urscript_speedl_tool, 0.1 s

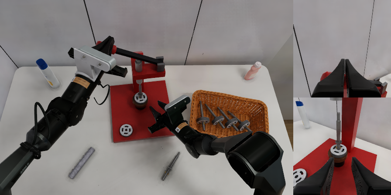R 39 800 386, -57 30 76, 80 0 60, 31. L -98 492 433, 40 -7 91, 92 1 -40, 0. Camera 927, 0 88 47, 100 0 0

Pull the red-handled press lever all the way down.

speedl(in_tool([-0.011, 0.001, -0.011, 0.01, -0.06, 0.01]), a=5) # right
rq_move(167) # right
speedl(in_tool([-0.101, -0.048, -0.019, 0.10, -0.17, -0.01]), a=5) # left
rq_move(255) # left
